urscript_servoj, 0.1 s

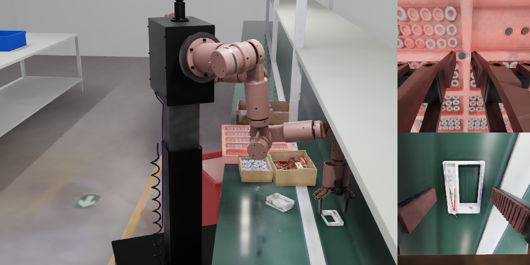R joints -79 99 140 -96 -7 101 69, 421 -458 21, 0 0 -100, -97 25 0, 78. L joints -116 -110 136 -77 -11 100 43, 400 132 59, 0 0 -100, -94 33 0, 23. Torso joints 181. Base. Camera -451 -1706 849, 28 90 -34, 96 -29 0
servoj([-1.3793, 1.7257, 2.4356, -1.6774, -0.1174, 1.7714, 1.2055]) # right
rq_move(10) # right
servoj([-2.0304, -1.9147, 2.3787, -1.3379, -0.1921, 1.7466, 0.7563]) # left
rq_move(184) # left
set_torso([0.181])
set_base([0.000, 0.000, 0.0000])

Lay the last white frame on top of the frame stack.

servoj([-1.3793, 1.7257, 2.4356, -1.6676, -0.1167, 1.7605, 1.2055]) # right
rq_move(8) # right
servoj([-2.0330, -1.9151, 2.3782, -1.3239, -0.1921, 1.7362, 0.7579]) # left
rq_move(179) # left
set_base([0.000, 0.000, 0.0006])
